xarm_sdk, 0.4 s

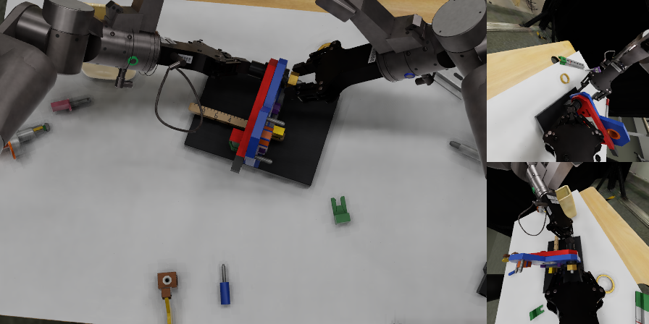R 480 -49 84, -8 74 -67, 92 -21 -34, 35. L 495 29 79, 10 -86 -50, -53 -47 71, 0. Camera 149 -7 1087, 20 2 -98, 10 -99 0
right.set_servo_cartesian([479.6, -49.5, 83.9, -152.9, -41.3, 58.2])
right.set_gripper_position(427)
left.set_servo_cartesian([494.7, 28.7, 78.8, 125.4, -30.0, -12.7])
left.set_gripper_position(0)

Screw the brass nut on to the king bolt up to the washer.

right.set_servo_cartesian([478.6, -50.5, 82.6, -173.5, -44.1, 72.1])
right.set_gripper_position(439)
left.set_servo_cartesian([494.6, 29.0, 78.6, 125.4, -30.0, -12.8])
